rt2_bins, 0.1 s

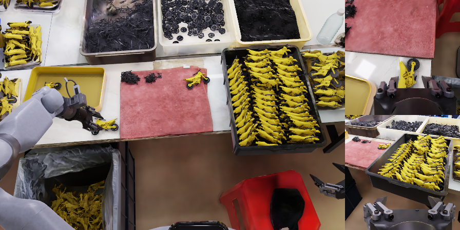R 295 -447 207, 74 31 -59, 39 -92 0, 90. L 559 331 52, 15 -39 -91, -98 -21 -7, 52. Camera 21 28 1145, 46 1 -89, -2 -100 -2

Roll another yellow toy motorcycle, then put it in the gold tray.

0 128 128 128 128 128 128 0 129 126 123 128 128 128 106
